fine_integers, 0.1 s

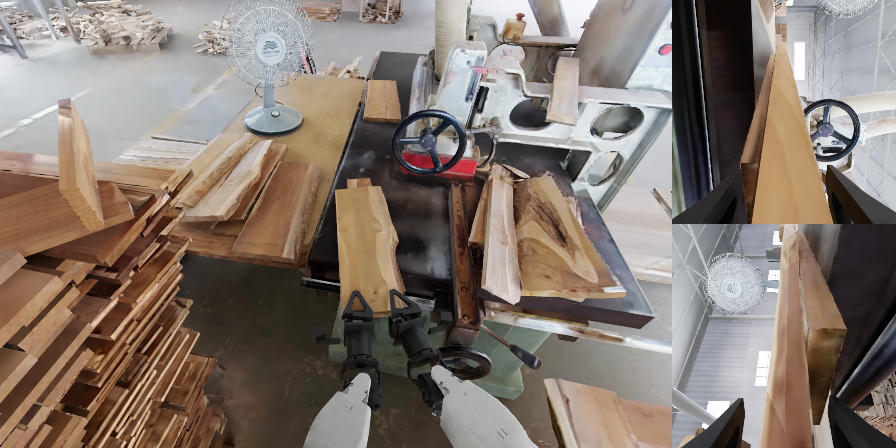R 614 -86 32, 95 30 3, 3 0 -100, 51. L 611 4 33, 100 1 2, -2 0 100, 51. Base. Head 0 44. Camera 158 58 724, 72 -1 -69, -1 -100 0
61409,-8638,3241,-13170,9605,-10020,5132,61096,378,3251,11863,11997,12236,5139,0,0,0,-17,7635

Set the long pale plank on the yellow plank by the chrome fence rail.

61166,-8543,3469,-13117,9610,-9981,5182,60967,455,3433,11814,12015,12254,5262,0,0,4,-17,7633
